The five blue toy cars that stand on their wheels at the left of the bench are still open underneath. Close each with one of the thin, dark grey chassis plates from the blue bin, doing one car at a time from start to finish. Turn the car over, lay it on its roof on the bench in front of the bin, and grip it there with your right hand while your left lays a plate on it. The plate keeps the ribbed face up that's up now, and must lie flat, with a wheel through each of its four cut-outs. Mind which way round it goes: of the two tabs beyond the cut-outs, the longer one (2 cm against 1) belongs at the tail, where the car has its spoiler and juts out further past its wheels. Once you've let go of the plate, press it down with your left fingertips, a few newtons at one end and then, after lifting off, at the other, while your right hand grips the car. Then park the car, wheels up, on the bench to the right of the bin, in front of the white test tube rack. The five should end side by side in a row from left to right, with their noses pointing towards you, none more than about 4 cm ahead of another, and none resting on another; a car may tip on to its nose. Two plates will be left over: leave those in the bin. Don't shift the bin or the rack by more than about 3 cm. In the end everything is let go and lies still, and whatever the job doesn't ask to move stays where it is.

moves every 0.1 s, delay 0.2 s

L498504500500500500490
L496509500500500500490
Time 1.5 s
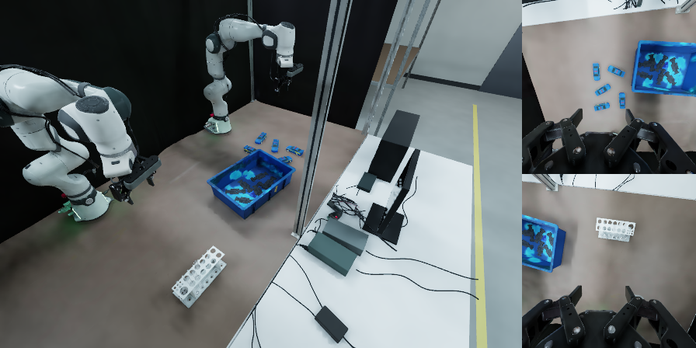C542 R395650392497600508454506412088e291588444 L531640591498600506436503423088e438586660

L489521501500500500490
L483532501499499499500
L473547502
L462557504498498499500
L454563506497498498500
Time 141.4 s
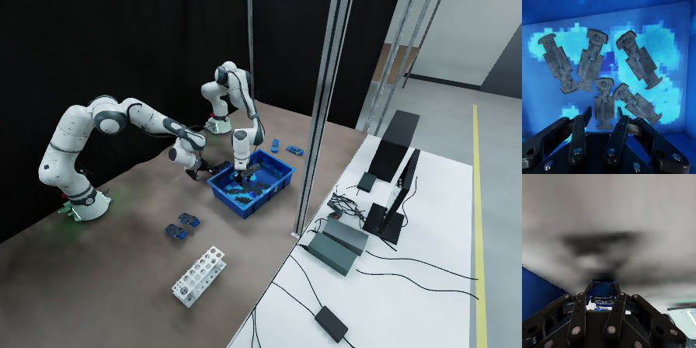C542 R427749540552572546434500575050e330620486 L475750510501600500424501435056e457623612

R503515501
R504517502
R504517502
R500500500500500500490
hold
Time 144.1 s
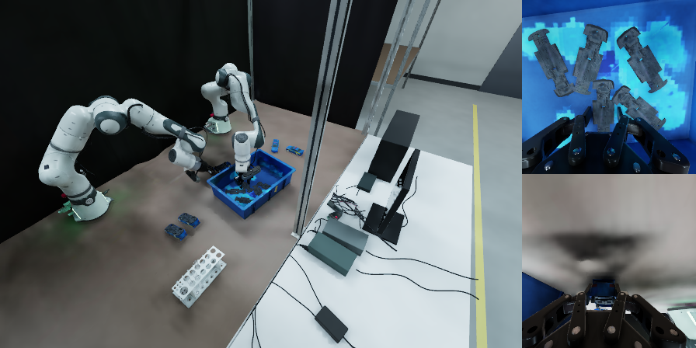C542 R427751540552572546434499576050e330621486 L476754509500600500424499434050e458626610

L499503502501500500460
L499503502501500500460
L499503502
L499503502
L499503502
L499503502
L499503502
L499503502
L499503502
L499503502
L499503502
L499503502
L499503502
L499503502
L499497502
L499491502
L499473502
L499456502
L498432503
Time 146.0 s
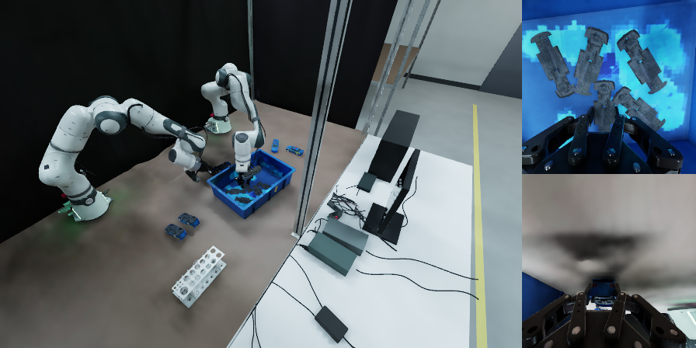C542 R427751540552572546434499576050e330621486 L476754509500600499425499434044e458625611

L496412505
L495405508
L495406510
L494424513501504502490
L494442514501505502490
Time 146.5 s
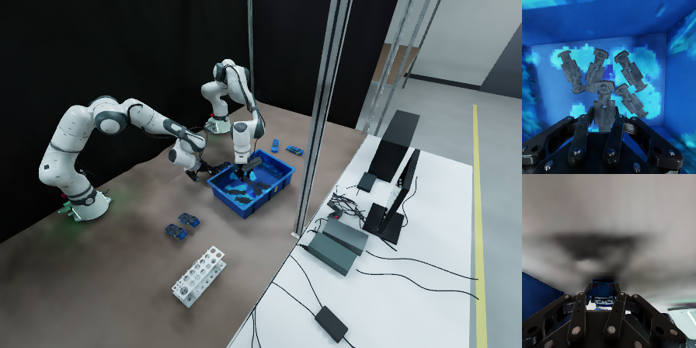C542 R427751540552572546434499576050e330621486 L477733506502600499426501433044e455618614

L490465520501512503490
L485481524501518503490
L477490535501530504490
L471492545501539504490
L466490554500549503490
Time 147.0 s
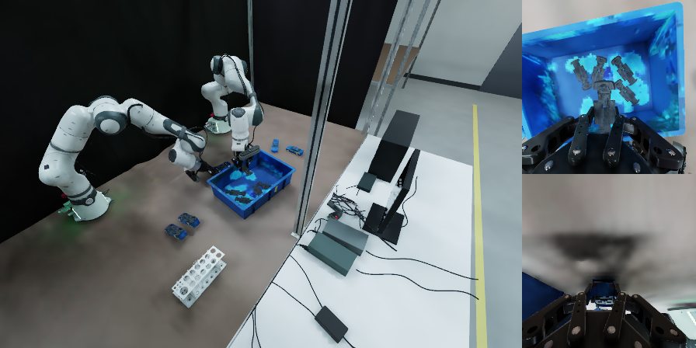C542 R427751540552572546434499576050e330621486 L476717508502600500418502442044e452610620

L463487561500555502490
L462486566500559501490
L461487569500561501490
L463488568500560500490
L466490567500558499490
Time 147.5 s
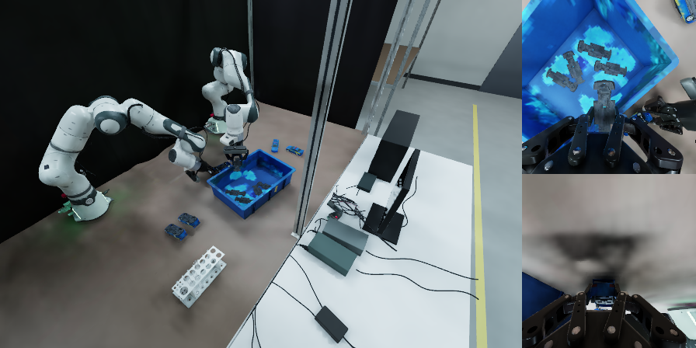C542 R427751540552572546434499576050e330621486 L464718521497600501400497503044e450602629

L472495560500550498490
L477500554500543498490
L485518543500531498490
L490535534500521498490
L496538524500512498490
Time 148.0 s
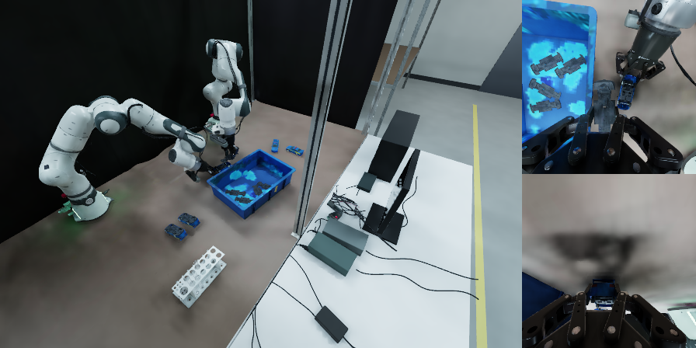C542 R427751540552572546434499576050e330621486 L452718537497600502424496565044e444593640

L500535517500508498490
L502523510500505499490
L502512505500504499490
L502504504500503498490
L502500503500503497490
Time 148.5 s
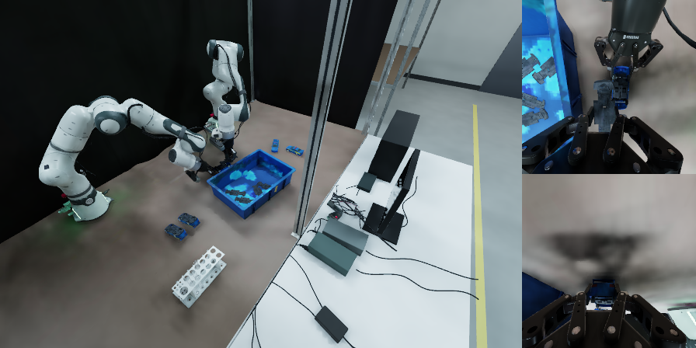C542 R427751540552572546434499576050e330621486 L449729543497600503432496573044e445594639

L502498503500503497490
L502498503500503497490
L502498503
L502498503
L502498503
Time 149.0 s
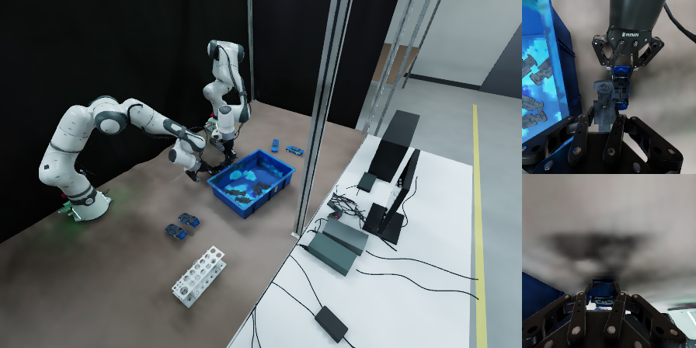C542 R427751540552572546434499576050e330621486 L449730543497600503433496574044e446594639

L502498503
L502498503
L502498503
L501497503
L501498503
L500498503
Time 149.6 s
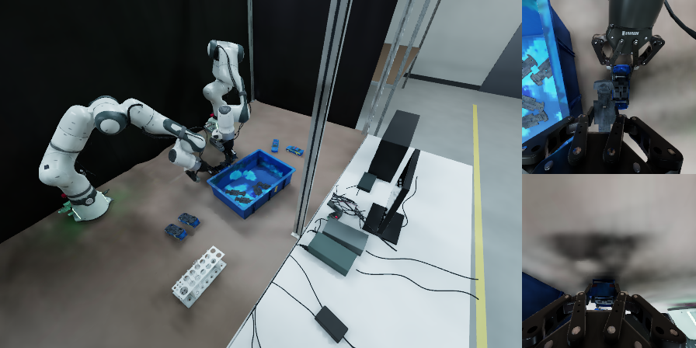C542 R427751540552572546434499576050e330621486 L450730543498600503434497575044e446594639

L500499502
hold
hold
hold
hold
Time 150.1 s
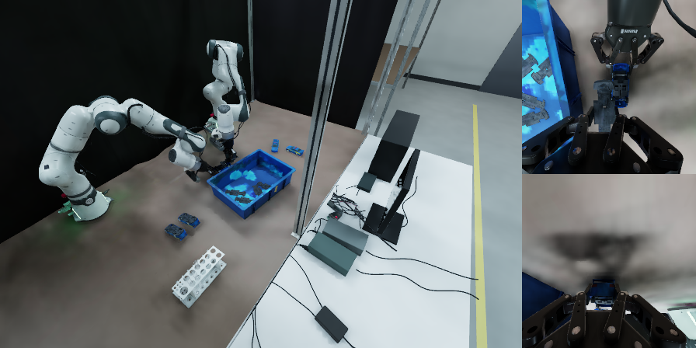C542 R427751540552572546434499576050e330621486 L450730544499600503434497575044e445594639

L494501500
L489502501
L476505502
L466507504
L461511505501499500490
L461515505
L473519503
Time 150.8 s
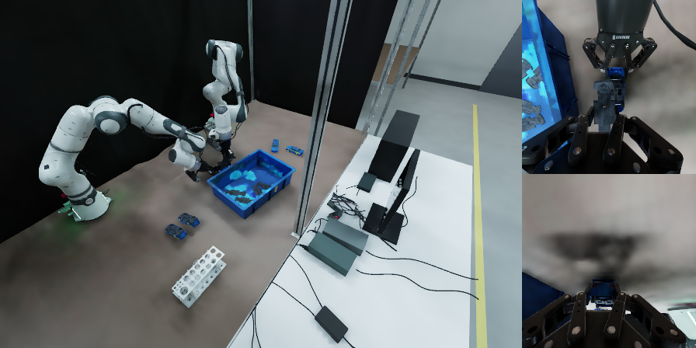C542 R427751540552572546434499576050e330621486 L444731545499600503435497576044e444594639

L484523501
L494526499
L498528497
L497527495501498502490
L495525494501498503490
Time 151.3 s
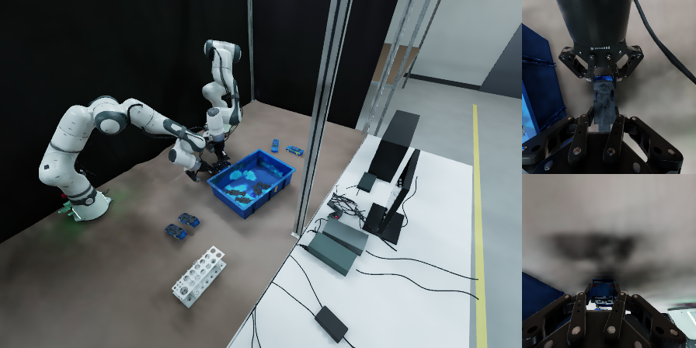C542 R427751540552572546434499576050e330621486 L436736547502600503436499576044e442594636

L494520493501498503490
L494515492501498503490
L495511491
L495509491
L495508491
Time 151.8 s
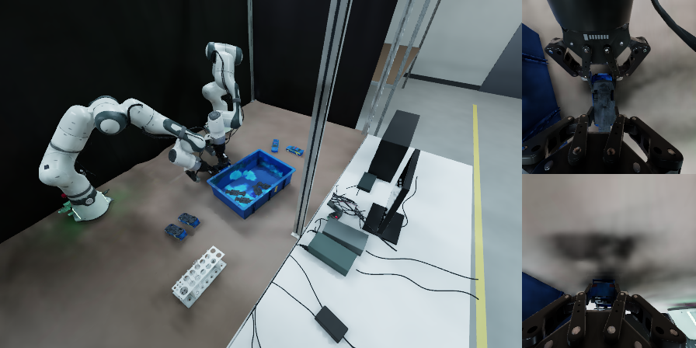C542 R427751540552572546434499576050e330621486 L436741548501600504435498576044e444596634

L495508491
L495508492
L496508495
L498505497
L500502500
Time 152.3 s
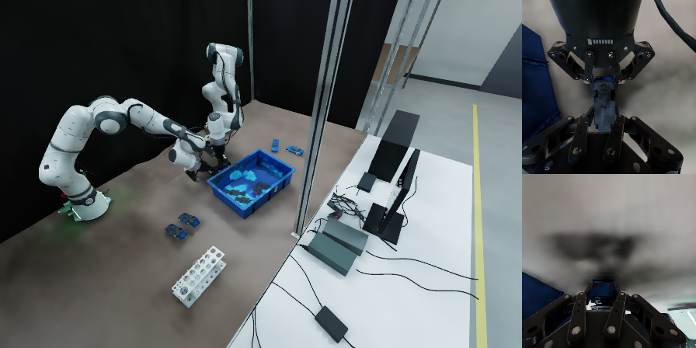C542 R427751540552572546434499576050e330621486 L435742546500600504434497575044e445598632

L501499501
L503497503
L503496503
L502496503
L502496503
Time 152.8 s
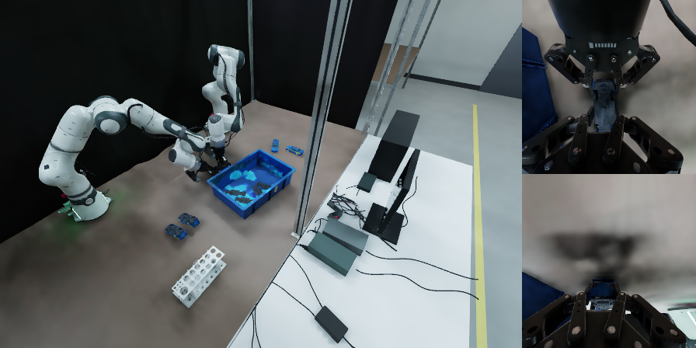C542 R427751540552572546434499576050e330621486 L435744545498600504434496575044e447599630

L502496502
L502496502
L502496502
L502496502
L501497502
L500498502
L499500503
L498501503
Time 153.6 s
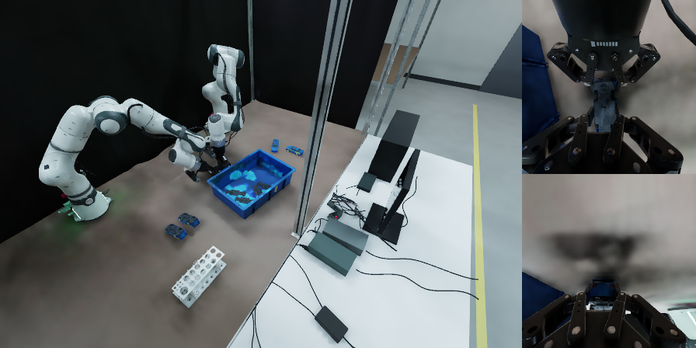C542 R427751540552572546434499576050e330621486 L435743545499600504434496575044e447599631

L498501503
L498501502
L499500500
hold
hold
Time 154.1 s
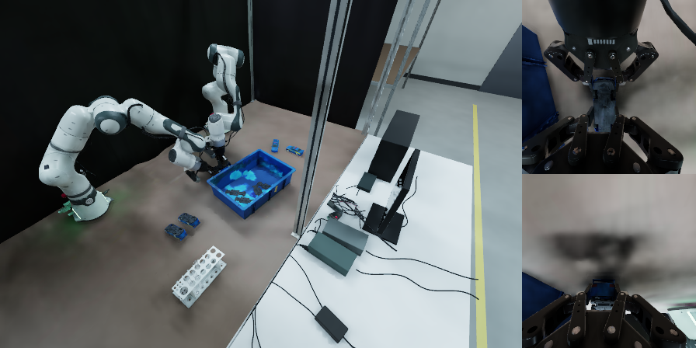C542 R427751540552572546434499576050e330621486 L435744546499600505434496575044e447599631

hold
L500502499
L500504498
L500506498
L500508497
L500508497
L500507497
L499507497499500500514
L499507496499500500514
L499507497499500500514
L498506497500500501511
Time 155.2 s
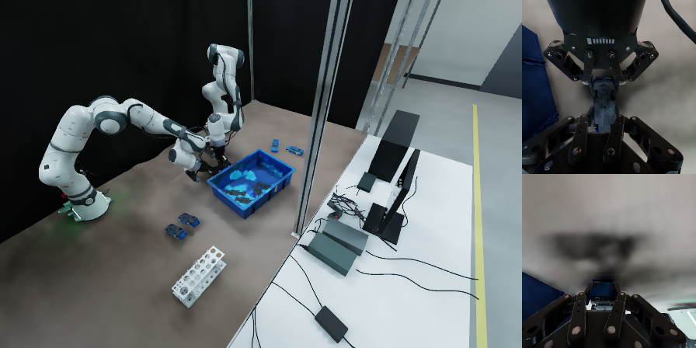C542 R427751540552572546434499576050e330621486 L435744546500600504434497575045e447599631

L498506497
L498505497
L499503497
L500501496
L500499496
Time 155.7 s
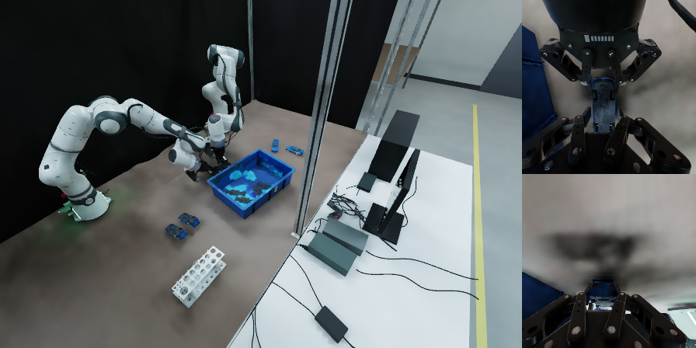C542 R427751540552572546434499576050e330621486 L435745546500600504434497575058e447599630

L501499497
hold
L500495501
L500492502
L501485503
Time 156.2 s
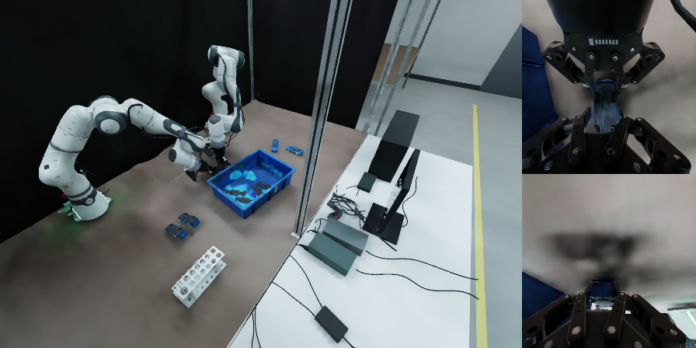C542 R427751540552572546434499576050e330621486 L435745545499600504434497575058e447600630

L502478505500500500500
L507478511497500502460
L513479518496500504460
L520483526493501506460
L523487532491501507460
L521491533492500506473
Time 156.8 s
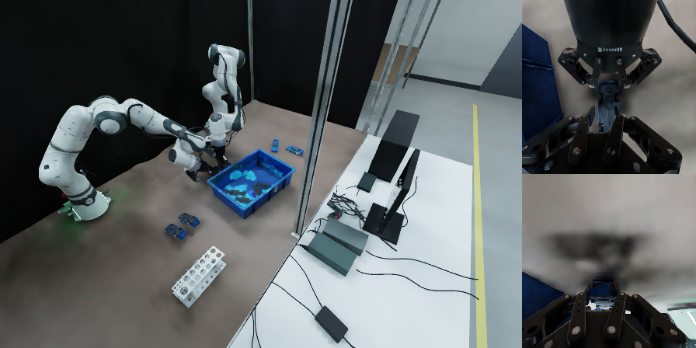C542 R427751540552572546434499576050e330621486 L436742543497600500434498575034e448599632

L517493531494500505482
L510496524496500502493
L504499517
L500500513
L499500511
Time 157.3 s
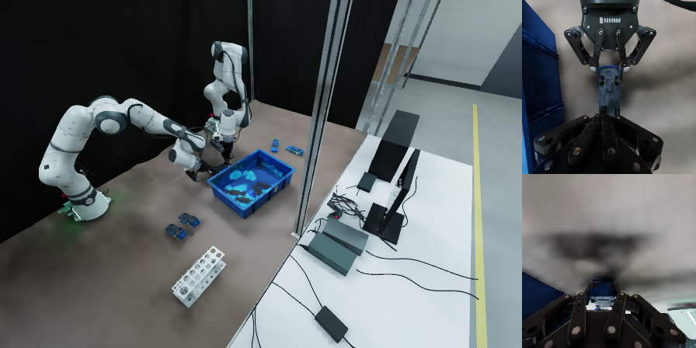C542 R427751540552572546434499575050e330621486 L443742549489599492434499575000e452596639

L501499509
L502498508
L502498508
L502497508
L502497508
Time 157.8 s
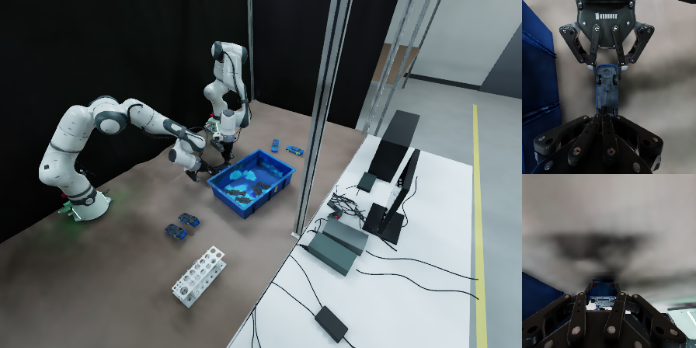C542 R427751540552572546434499575050e330621486 L443743550488599491434499575000e452596639

L502497508
L502496507
L503495505
L502495503
L501496501
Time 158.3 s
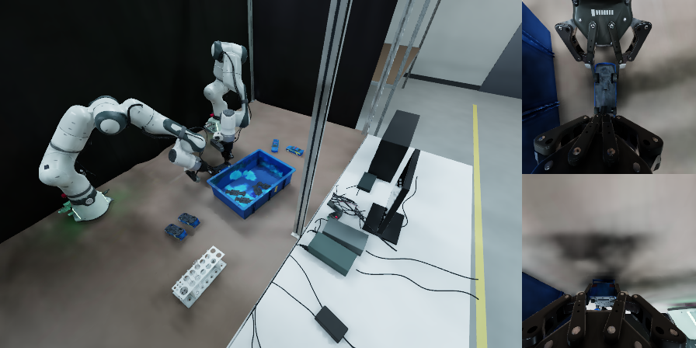C542 R427751540552572546434499576050e330621486 L442744552488599491435499576000e451596640

hold
L498501499
L498502499
L498502499
L499502499
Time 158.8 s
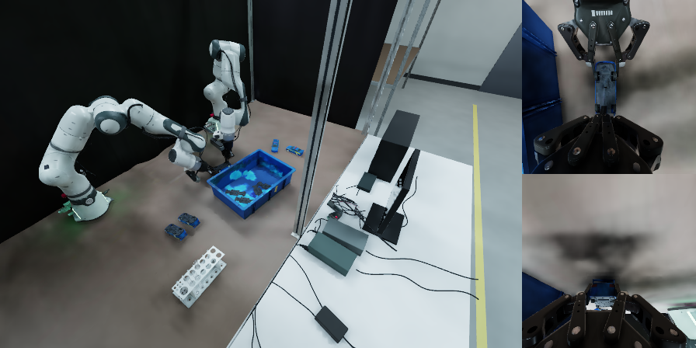C542 R427751540552572546434499576050e330621486 L443742553490599490435501576000e449594641

L499502499
L499502499
L499502499
L499502499
L499502499
L499502499
L499502499
L499502499
L499502499
L499502499
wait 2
L501500498
L502499498
hold
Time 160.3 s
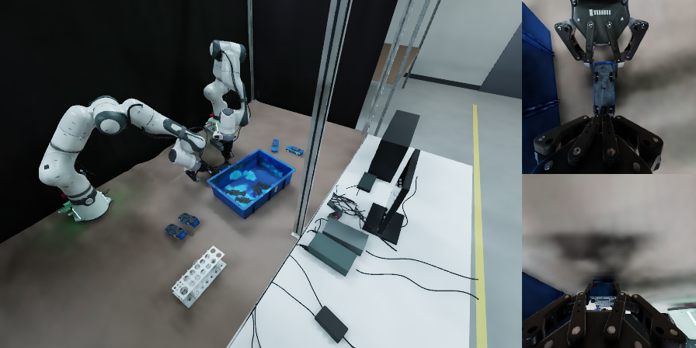C542 R427751540552572546434499576050e330621486 L443743553489599491435500576000e449595640

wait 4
L500502501
L500503501
L500507501
L500510500
L499510499
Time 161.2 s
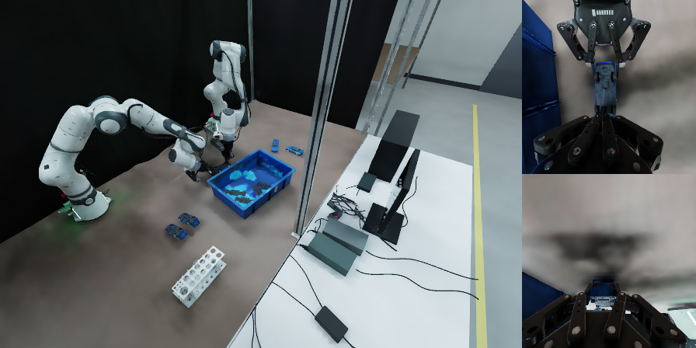C542 R427751540552572546434499576050e330621486 L443743552489599491434500575000e450595640

L498509497
L498505496
L497504496
L497504497
L497504497
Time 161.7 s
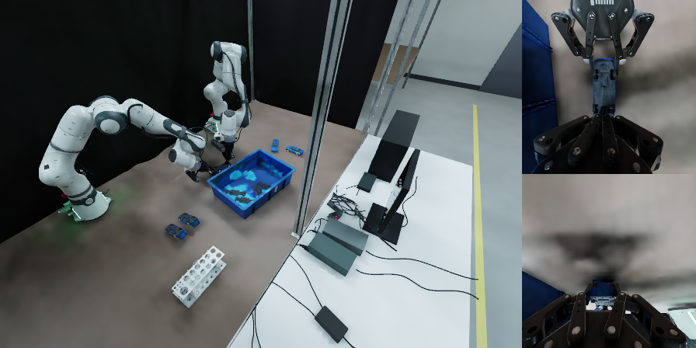C542 R427751540552572546435499576050e330621486 L444745553489599492434498575000e450596639

L497504497
L497504497
L497504498
L497504498
L497504498
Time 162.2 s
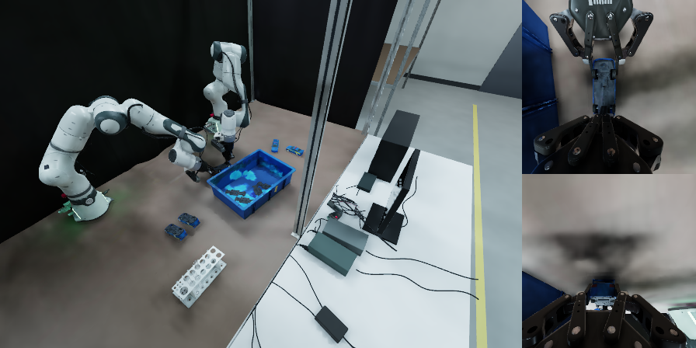C542 R427751540552572546435499576050e330621486 L444745553489599492435499576000e450596639

L497504498
L497497498
L497490498
L492483493498500501500
L487477489497500503500
L476480479494499506500
L467485472492500509500
R501501498 L459491466490500511500
R501501498 L452495460489500514500
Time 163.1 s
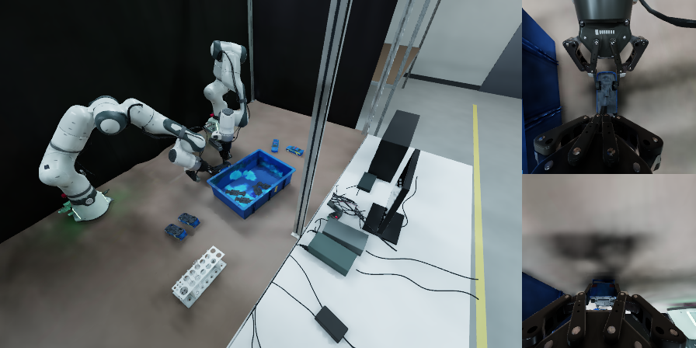C542 R427751540552572546434499575050e330621486 L439741548486598488435500576000e451596639

R501501498 L459501465490500513500
R501501498 L468505471492500511500
R501501498 L480508481495499507500
R501501498 L489509488497499504500
R501500498 L496506493
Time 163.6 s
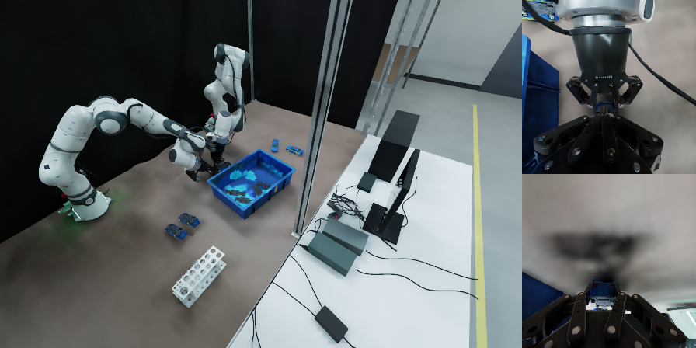C542 R427751540552572546434499575050e330621486 L425740537474594478435500576000e456600635

L498502495
L499498495
L500497496
L500496496
L500497497
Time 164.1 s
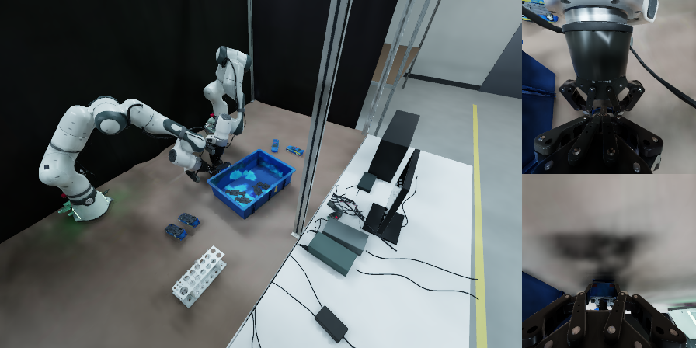C542 R427751540552572546435499576050e330621486 L423743536471593477434498576000e458604632

L500497498
L500498499
hold
hold
hold
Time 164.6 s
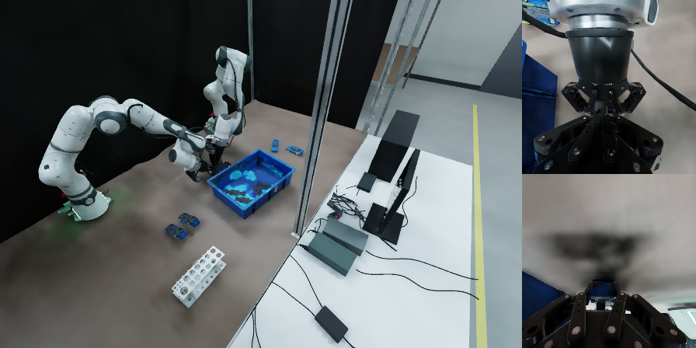C542 R427751540552572546435499576050e330621486 L423742535471593476435500576000e458604632

L501499501
L501499501
L501499501
L501499501
L501499501
L501499501
L501498501
L501498501
L501498501
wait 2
L500500502
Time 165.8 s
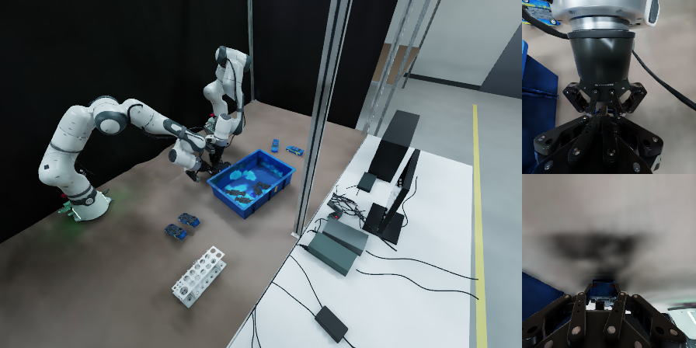C542 R427751540552572546435499576050e330621486 L423742534471593475434500575000e458603632

L499501503
L499501503
L499501503
hold
hold
hold
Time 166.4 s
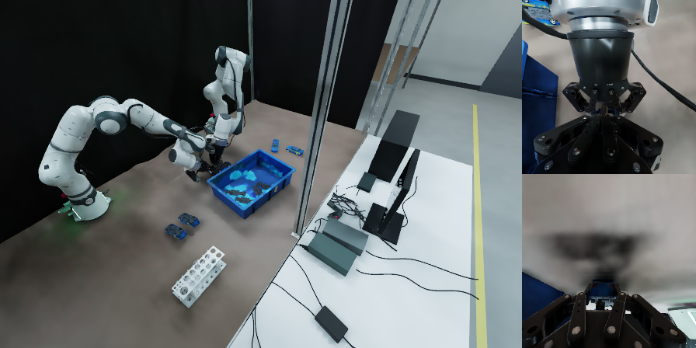C542 R427751540552572546435499576050e330621486 L423742535472593475434500576000e457603632

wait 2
L500501500
L500503500
L500507500
L500510499
L500511499
L499510497
L498507496
L497506496
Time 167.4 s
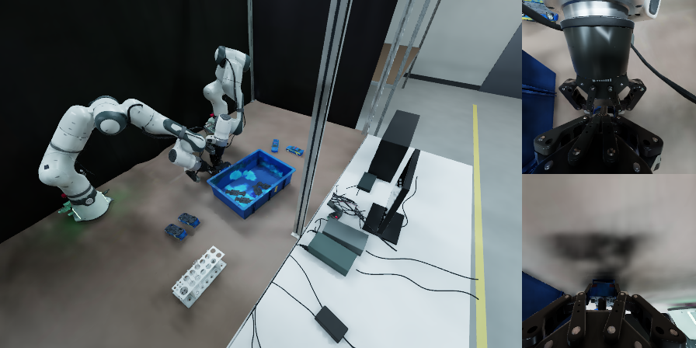C542 R427751540552572546434499576050e331621486 L424744536473593476434500576000e457603632

L497506496
L497506496
L497506496
L497506497
L498506497
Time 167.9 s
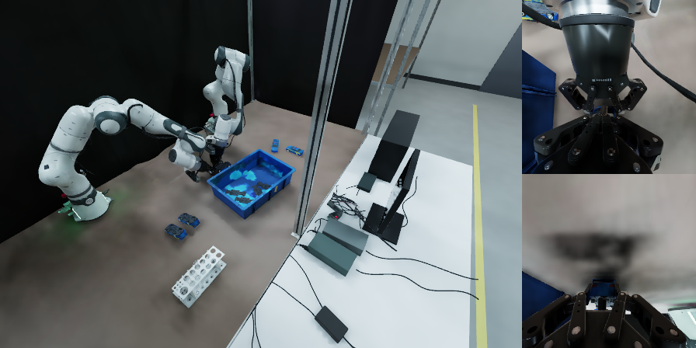C542 R427751540552572546435499576050e331621486 L424744536473593476434500575000e456603631

L498505498
L498505498
L498505498
L498505498
L498505498
R500499502 L498504498
R500499502 L498504498
R500499502 L498504498
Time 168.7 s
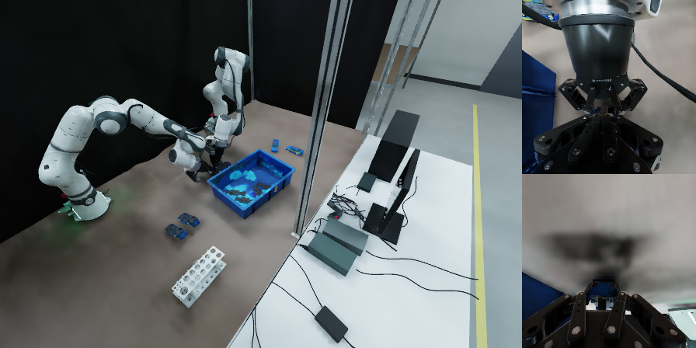C542 R427751540552572546434499576050e331621486 L424744535473593475434501575000e457603632

R500499502 L498504498
R500499502 L498504498
R500499502 L498504498
R500499502 L498504498
L498504498
L498504498
L498504498
L500500499
L501496500
R500498499 L507481504
R500497498 L512467507501498502500
R497486492 L524447514503495502500
R493476485 L535432522505492501500
R483454472 L555430532508487498500
R473434459 L568435542511482496500
R462429441499498501490 L580461552514478494540
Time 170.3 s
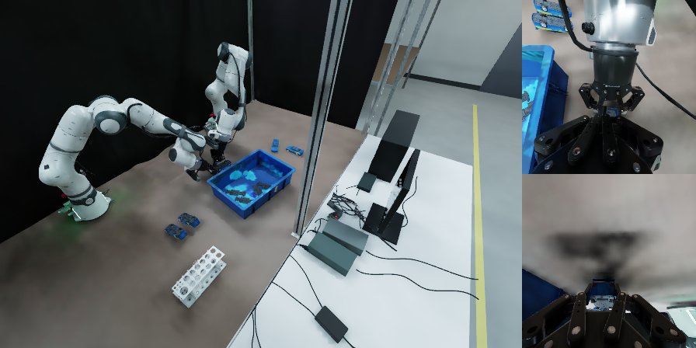C542 R427748541552571547434499575050e329619485 L428730535467591474429495570000e459599641

R453430428499495500490 L586483556516475494540
R448451417498490500490 L588499557517473495540e459481519
R446472413498485501490 L587503553516471496540e469488509
R448489411497478502490 L584502548515470497540
R452499412496473502490 L583500545515469498540
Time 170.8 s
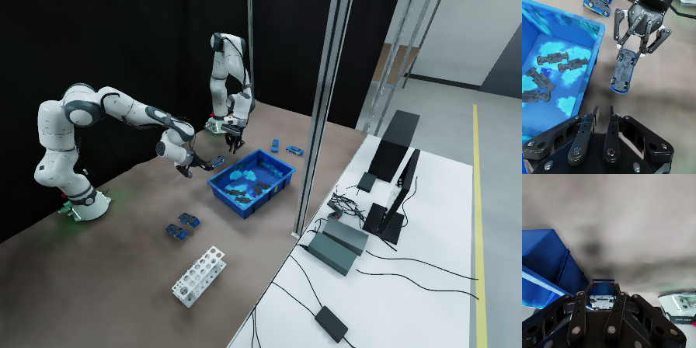C542 R421727522550572548430502571050e318602471 L458717549475594478412487545031e448589659

R457500412495471502490 L584497544515469497527
R462499412495470501490 L587494543515469496515
R465497414495470501490 L588493542514470495500
R467496416495469500490 L586492541514470495500
R469495417495468499490 L584492540513470496500
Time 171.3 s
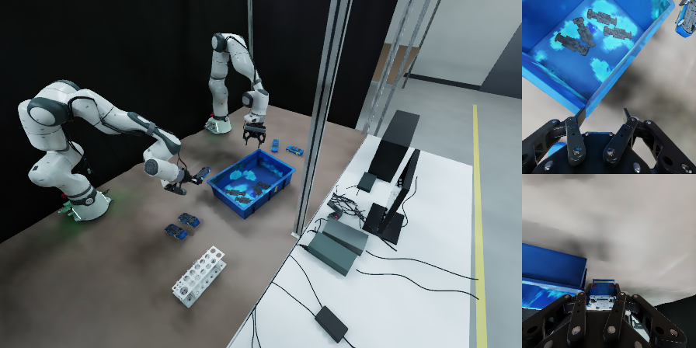C542 R408727490529576558409505540050e308594457 L489719566482597483402482504078e449589662

R472495418495467498490 L582493538511470497500
R476495418495467498490 L581495536510470498500
R478498417495466498490 L582498535508470499500
R480502417496466498490 L582502534508469500500
R481505416496465499490 L584506534507469500500
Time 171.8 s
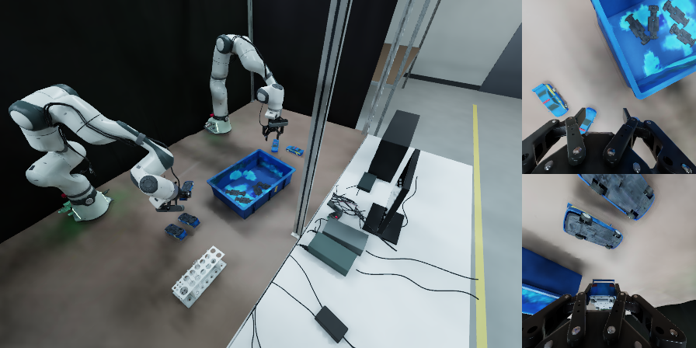C542 R397725458504582558400506500050e307594447 L522717582494599491408491463078e455591664

R481508415496465499490 L580523531506471499500
R481509415496465500490 L577538529506472499500e554538498
R483512418496465500490 L563552523505477499500
R484514420496465500490 L553559518504481499500
R490519430497467500490 L537547509503488499500
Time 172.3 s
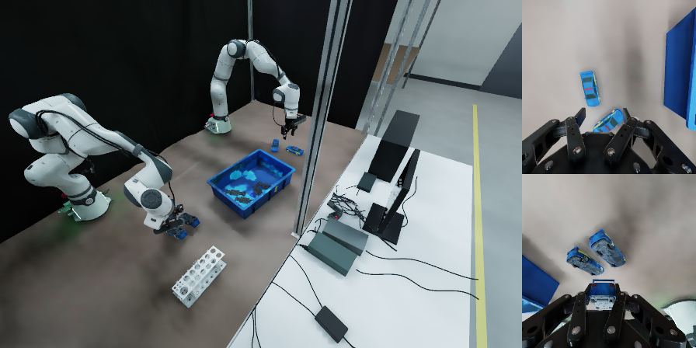C542 R391725429484586548408505461050e312598440 L549721596499600496426497432078e467598666

R493522439497468501490 L526531504502492499500
R498525455498472501490 L518512501502496499500
R502527467499476501490 L513499501502498498500
R502527479500482501490 L511493503502499498500
R501527486500487501490 L509493504502499498500
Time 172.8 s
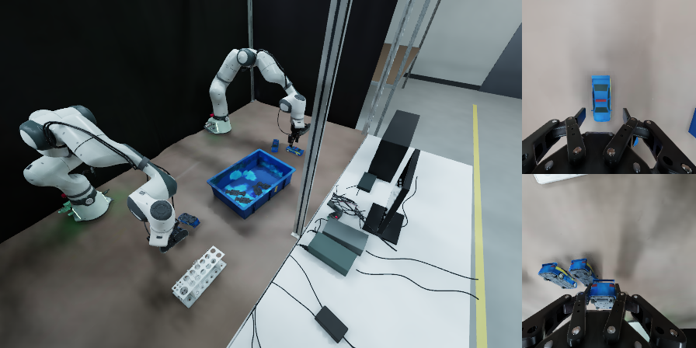C542 R388732404467590530433501426050e321607434 L560739600498600498439497421078e481610664

R500527491501492501490 L507494505503499498500
R499527494501494500490 L506495506503499498500
R498525494501496500490 L504496505
R497523494501496500490 L502497504
R497518495501497500490 L500497503
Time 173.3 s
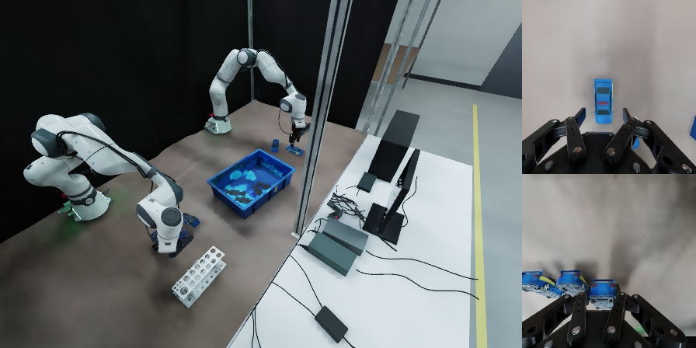C542 R389742401463589526441499419050e327613432 L562738600500600499439499421078e481610664

R498514495501497500490 L499498502
R498509495501497499490 L499499501
R498505495501497499490
R497503496502497499490
R496502496502497500490
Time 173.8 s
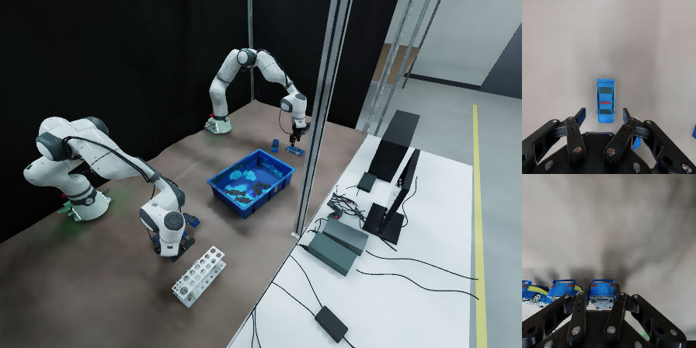C542 R389748400463589525441498419050e329616432 L563738601501600500439501420078e481610664

R496502496502497500490
R496502496502497500490
R496502496502498500517
R497501496501499500517
R498500497501499500517
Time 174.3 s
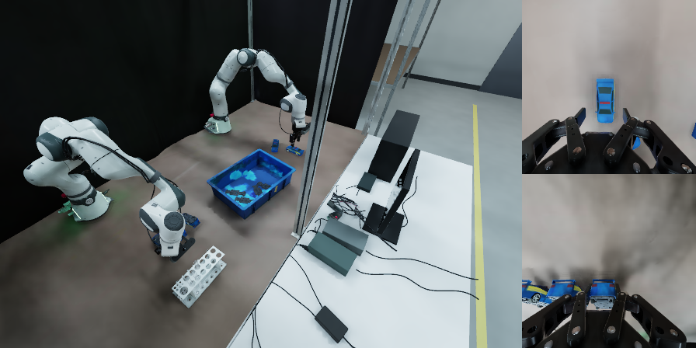C542 R389748400463589525443499418050e329616432 L563737600500600500439500420078e481610663

R499500498500500500514
hold
hold
hold
hold
